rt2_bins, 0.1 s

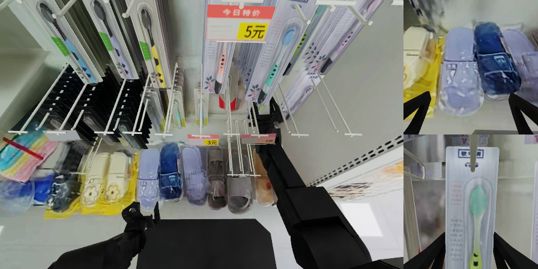R 642 -196 574, 93 5 37, 5 -100 2, 56. L 353 266 222, 85 0 -53, 0 -100 0, 99. Base. Camera 220 24 1056, 50 -1 -86, -1 -100 0

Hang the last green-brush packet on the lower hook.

0 130 128 128 128 128 128 139 128 128 128 128 128 128 2 128 128 128
